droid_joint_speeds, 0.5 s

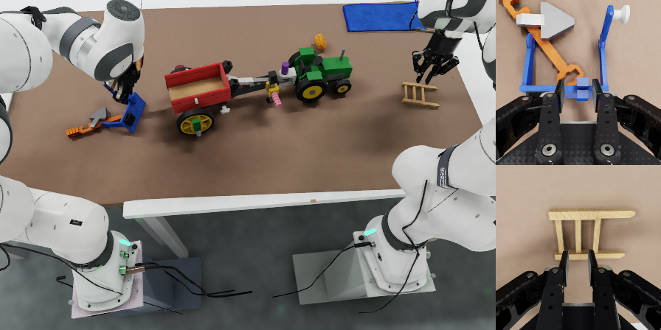R joints -58 4 38 -128 -4 122 -3, 454 -583 74, -18 4 -98, -24 -97 1, 25. L joints -21 -12 -3 -146 23 131 -109, 429 347 85, 8 29 -95, 96 -26 0, 35. Camera -235 17 914, 44 -3 -90, -6 -100 0

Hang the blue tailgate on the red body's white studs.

[0.00, 0.00, 0.00, 0.00, 0.00, 0.00, 0.00, 0.71, -0.01, 0.00, 0.01, 0.00, 0.00, 0.00, 0.00, 0.59]
